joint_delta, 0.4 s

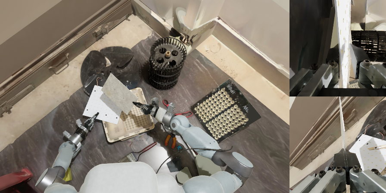R joints -44 47 -26 84 82 -3 -24, 496 -10 275, 52 83 -20, 52 -50 -70, 1. L joints 49 -63 9 -27 -102 26 55, 501 242 66, 79 -58 -20, 16 -12 98, 15. Camera 76 -48 1464, 36 -2 -93, -6 -100 0

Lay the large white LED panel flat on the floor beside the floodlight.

R500500500500500500500499 L504504500495502492532485
